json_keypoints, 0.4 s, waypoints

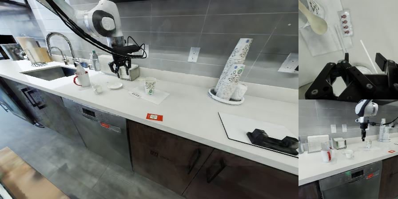R 669 -50 147, 12 -4 -99, -88 45 -12, 62. Camera 162 -456 359, 78 32 -53, 40 -91 4
{"arm": {"points": [654.5, -45.2, 265.9, 704.7, -68.5, 151.9, 632.7, -31.5, 141.8]}}

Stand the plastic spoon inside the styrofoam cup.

{"arm": {"points": [702.9, -192.2, 284.8, 762.9, -187.7, 173.3, 682.2, -189.8, 159.8]}}
